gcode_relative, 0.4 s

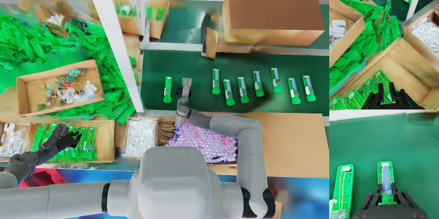R 561 -62 32, 82 -8 -57, -10 -99 -1, 18. L 246 447 177, 59 -41 -70, -58 -82 0, 12. Camera 62 32 1210, 29 1 -96, 3 -100 0

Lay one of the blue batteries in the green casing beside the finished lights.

T1 G91 G1 X-0.3 Y0.1 Z-0.5 A-0.2 B-0.1 C0.5 S32.4
T2 G91 G1 X0.0 Y0.0 Z0.0 A0.0 B0.0 C0.0 S11.6
